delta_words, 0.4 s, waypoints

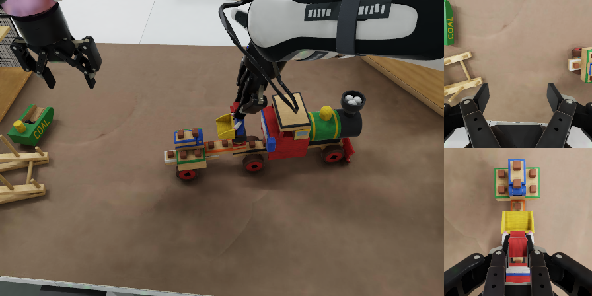R 17 518 501, -34 94 -4, -11 0 99, 23. L -312 450 516, 0 100 0, 100 0 -4, 78. Camera 703, -3 79 61, 100 4 0

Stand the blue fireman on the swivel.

R right 1 down 8 away 1 tipright 1 close 23 L right 0 close 1
